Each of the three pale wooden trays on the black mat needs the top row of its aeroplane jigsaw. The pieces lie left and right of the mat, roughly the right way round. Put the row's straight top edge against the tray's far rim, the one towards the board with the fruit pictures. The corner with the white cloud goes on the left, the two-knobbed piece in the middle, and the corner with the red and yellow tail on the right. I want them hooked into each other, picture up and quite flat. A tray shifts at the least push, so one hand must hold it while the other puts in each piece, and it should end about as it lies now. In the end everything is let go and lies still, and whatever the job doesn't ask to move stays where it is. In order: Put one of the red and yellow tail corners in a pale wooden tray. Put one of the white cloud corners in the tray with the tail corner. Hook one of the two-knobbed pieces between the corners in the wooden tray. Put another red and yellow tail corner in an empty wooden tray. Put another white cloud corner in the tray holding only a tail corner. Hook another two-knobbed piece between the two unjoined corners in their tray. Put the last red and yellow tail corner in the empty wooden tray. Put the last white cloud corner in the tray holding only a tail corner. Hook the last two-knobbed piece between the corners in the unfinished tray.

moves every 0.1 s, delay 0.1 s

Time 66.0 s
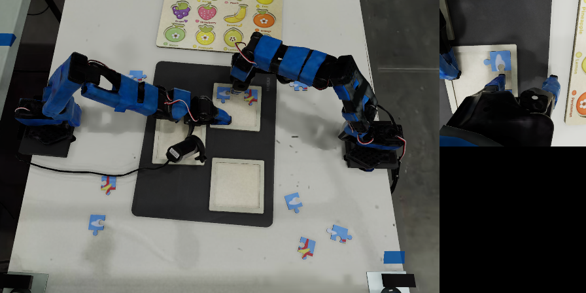C570 R515665349489599506489505401062 L513663329588548502452588499002

R501497497 L493511501500500505500
R501500496 L494511501500500505500
R500500496 L494510501500500505500
R500500497 L494511501500500505500
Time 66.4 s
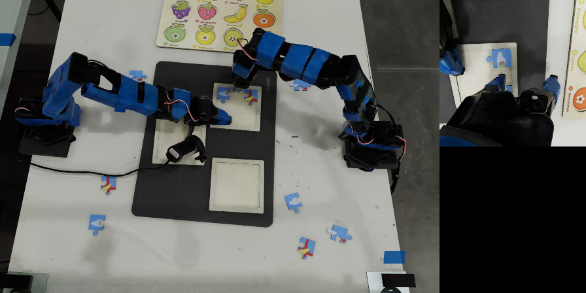C570 R516663349489599507489505401062 L513663329588548502452588499002

R501501497 L494511502500499505500
R500501497 L493511501500500505500
R500501498 L494511501500500505500
L494511501500500505500
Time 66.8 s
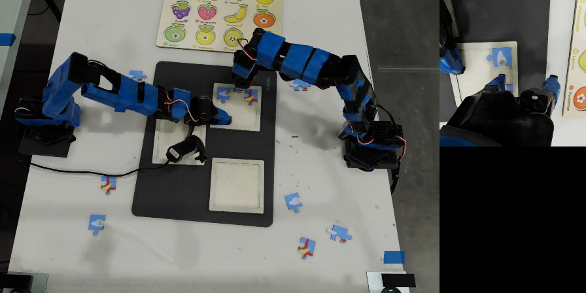C570 R516663349490599506489505401062 L513663329588548502452588499002

L493511501500500505500
R509495504500499499474 L494511501500500505500
R519489508500498499474 L494511502500499505500
R528490511501500499483 L494510502500499505500
R534494513501501499500 L493511501500500505500
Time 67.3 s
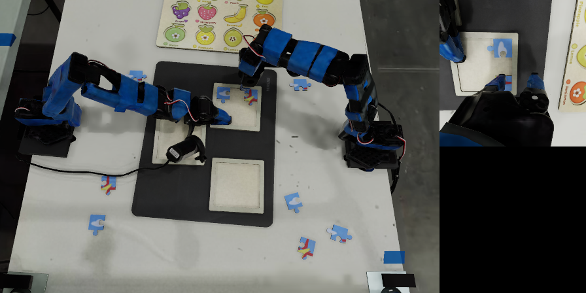C570 R521661349492600505494505400038 L513663329588548502452588499002

R531497511 L493511501500500505500
R531498509501500499500 L494511501500500505500
R535499507 L494511501500500505500
R532500506500501499500 L494511501500500505500
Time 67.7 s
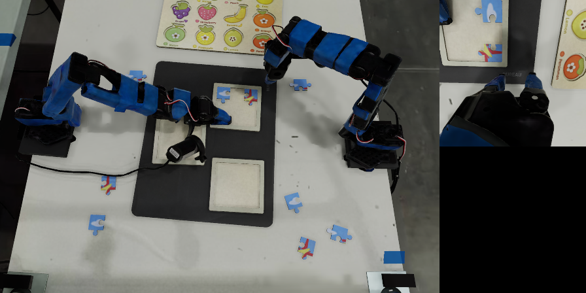C570 R534659353494600505496505400036 L513663329588548502452588499002

R531502504500500499500 L494511501500500505500
R531503503 L494511501500500505500
R529503503500501499500 L494511501500500505500
R518502502 L494511501500499505500
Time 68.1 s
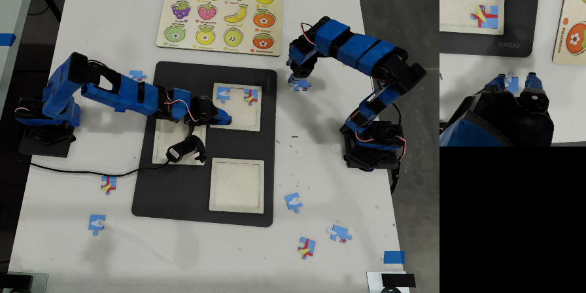C570 R548660353497600504499504400036 L513663329588548502452588499002

R513503499 L494511502500499505500
R514505497 L494511502500499505500
R513504497 L494511501500500505500
R511503498501501500500 L494510501500500505500
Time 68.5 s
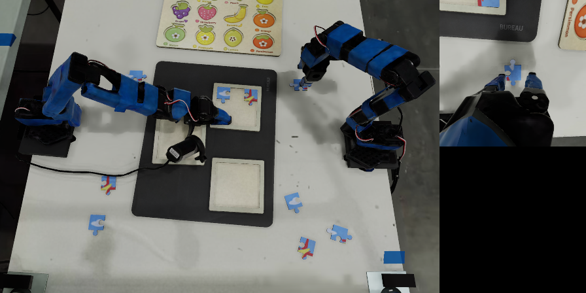C570 R553661352497600504499504400036 L513663329588548502452588499002

R507503499 L494511501500500505500
R504505500 L494511502500499505500
R502506501 L493512502500499505500
R502507501500501500500 L494511501500500505500
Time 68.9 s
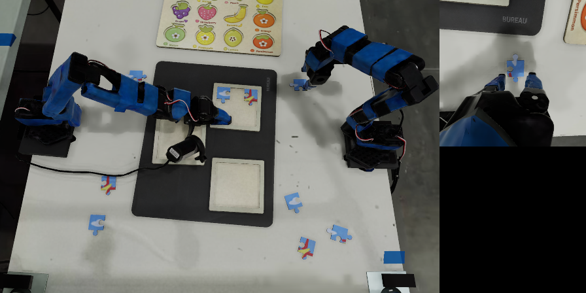C570 R555663351497600505499505400036 L513663329588548502452588499002

R503508501 L494511501500500505500
R503508500 L494511501500500505500
R503505500 L493511501500500505500
R502502501 L494511501500500505500
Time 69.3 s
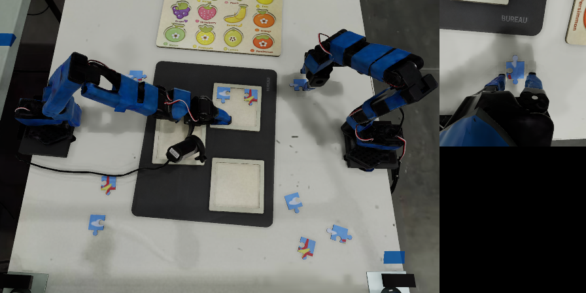C570 R555665351497600505499505400036 L513663329588548502452588499002

R502501501 L494511501500500505500
R502501501 L494511502500499505500
R502501501 L493511502500499505500
R502501501 L494510501500500505500
L494510501500500505500
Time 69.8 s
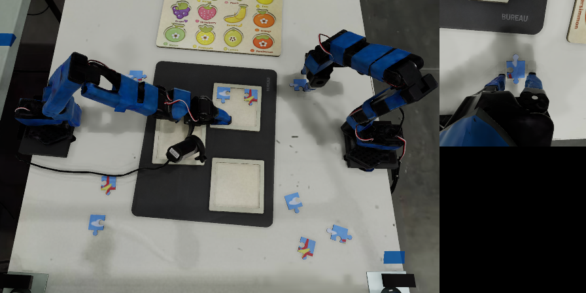C570 R555665351497600505499505400036 L513663329588548502452588499002

L493511501500500505500
L494511501500500505500
L494510501500500505500
L494511502500499505500
R500508499499500499500 L494511501500500505500
R501514499 L494511501500500505500
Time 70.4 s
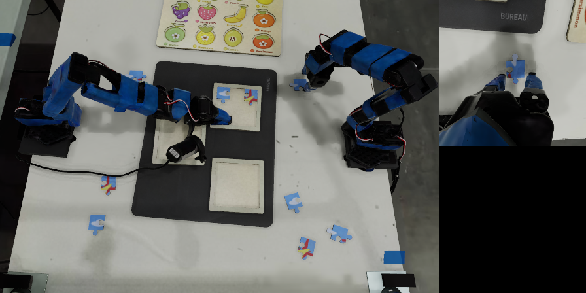C570 R555666352497600506498506400036 L513663329588548502452588499002

R501513498 L494511501500500505500
R501510498 L493511501500500505500
R500505499500500500484 L494511501500500505500
R501503499499500500484 L494511501500500505500
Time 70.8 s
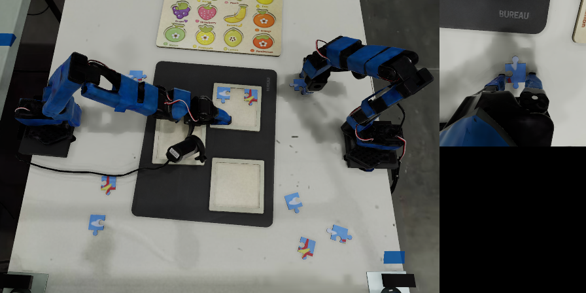C570 R555670352496600506498506400031 L513663329588548502452588499002

R502503498498500499490 L494511501500500505500
R502503498498500499494 L494511502500499505500
R501503498499500499494 L494511501500500505500
R501503498499500499494 L494511501500500505500
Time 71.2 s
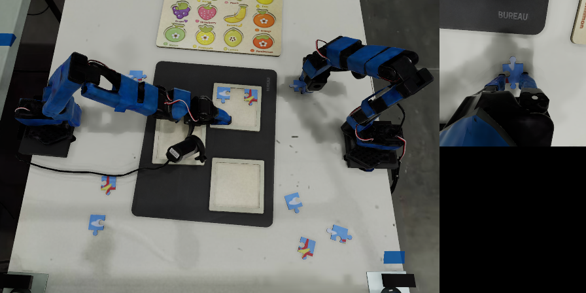C570 R555670352496600506499506400026 L513663329588548502452588499002

R501499499499500499504 L493512501500500505500
R500495500500500500500 L494511502500499505500
R500491500 L494511501500500505500
R499487501 L494511501500500505500
R489484506499501500500 L494511501500500505500
R479482510 L493511501500500505500
R471486502499501500500 L494511501500500505500
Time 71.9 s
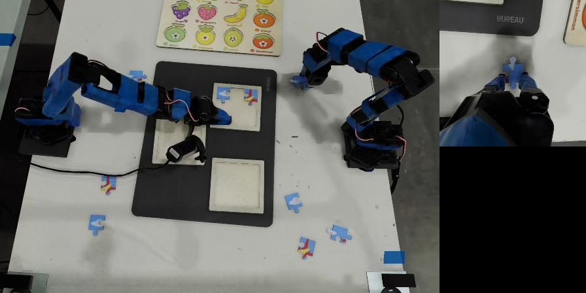C570 R554665353497600505497505400026 L513663329588548502452588499002

R464489493 L494511501500500505500
R469491491500499500500 L494511501500500505500
R468495491 L493511502500499505500
R464497490499500500500 L494511501500500505500
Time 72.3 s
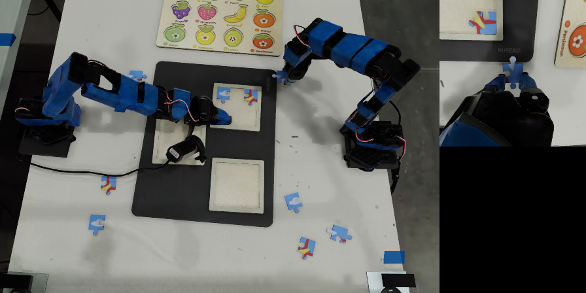C570 R541662353497600504494503400026 L513663329588548502452588499002

R467498490 L494511501500500505500
R468499487500500500500 L494511501500500505500
R468500484 L494511501500500505500
R471500484 L494511501500500505500
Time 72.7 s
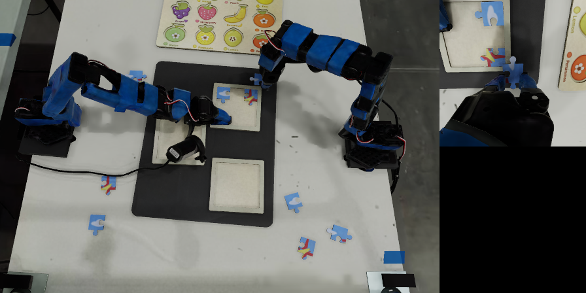C570 R529662350497600502491502400026 L513663329588548502452588499002

R481499489 L493511501500499505500
R485501489500499500500 L494511501500499505500
R485503488 L494511502500499505500
R486502487500499500500 L494511501500500505500
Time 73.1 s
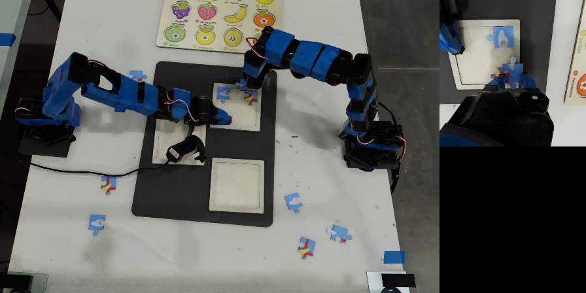C570 R522663347497600502491502400026 L513663329588548502452588499002

R488500489 L494511501500500505500
R490500491 L493511501500500505500
R494502492 L493511502500499505500
R497504493 L494510501500500505500
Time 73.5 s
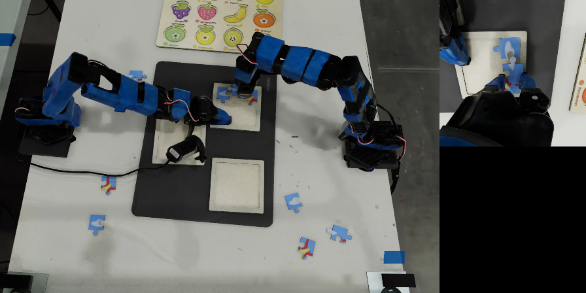C570 R519664346497600502491502400026 L513663329588548502452588499002

R497504493 L494511501500500505500
R497503494 L494511501500500505500
R497503494 L494511502500499505500
R497503494 L494511501500500505500
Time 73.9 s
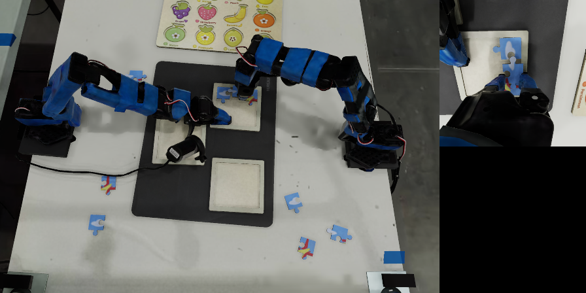C570 R519666346498600502491502400026 L513663329588548502452588499002

R497502494 L493511501500500505500
R496499494 L494511501500499505500
R496499494 L494511501500499505500
R497499494 L494510502500499505500
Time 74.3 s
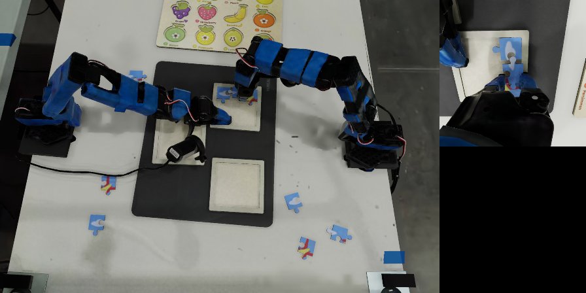C570 R519667345498600502491502400026 L513663329588548502452588499002

R497499494 L494511502500499505500
R498499495 L494511501500500505500
R499500497 L494511501500500505500
L494510501500500505500
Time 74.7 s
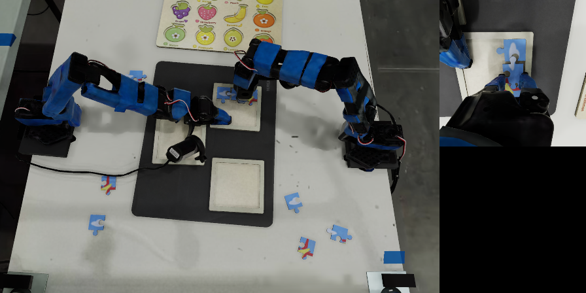C570 R518667344498600502492502400026 L513663329588548502452588499002

L494511501500500505500
L494511501500500505500
R499500500 L494511501500500505500
R498499500 L493511501500500505500
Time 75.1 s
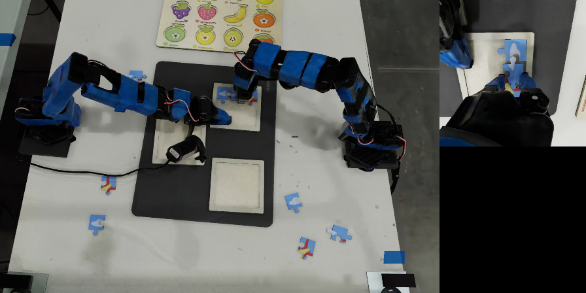C570 R518667344498600502492502400026 L513663329588548502452588499002

L493511501500500505500
L494511501500500505500
L494511501500500505500
L493511501500499505500
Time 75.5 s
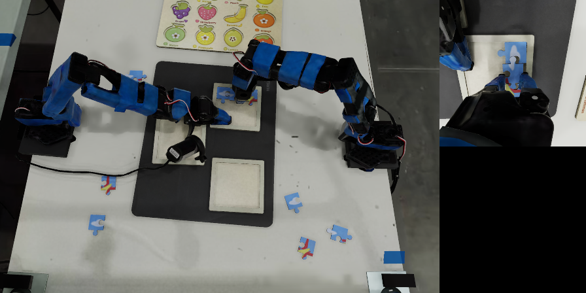C570 R517667344497600502492502400026 L513663329588548502452588499002

L494511501500500505500
L494511501500500505500
L493511501500500505500
L494511501500500505500
R501500500 L494510501500500505500
L494511501500500505500
L493511501500500505500
L494511501500500505500
L493511502500499505500
L493511501500500505500
L494510501500500505500
L494511501500500505500
L494511501500500505500
L494511502500499505500
R501501500 L494511501500500505500
L494511501500500505500
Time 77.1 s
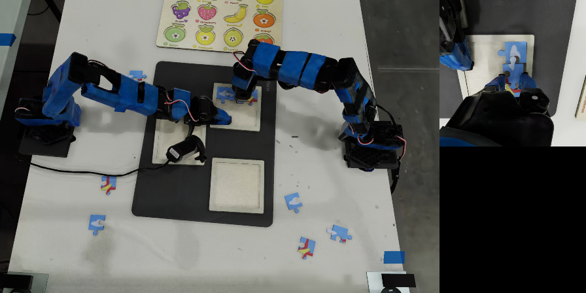C570 R518667344498600502492502400026 L513663329588548502452588499002

L493511501500500505500
L494511501500500505500
L494511501500500505500
L494510501500500505500
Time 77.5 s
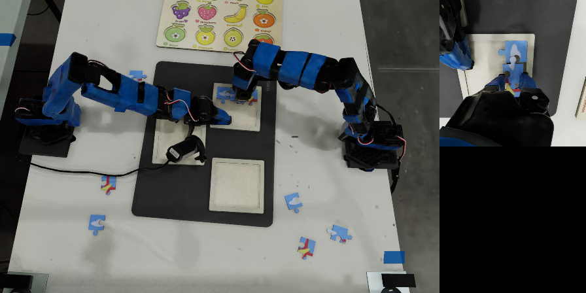C570 R518667344498600502492502400026 L513663329588548502452588499002

L494511501500500505500
L493511501500500505500
L494511501500500505500
L494511501500500505500
R500499500500501500514 L494511501500500505500
R500499500500501500507 L494511502500499505500
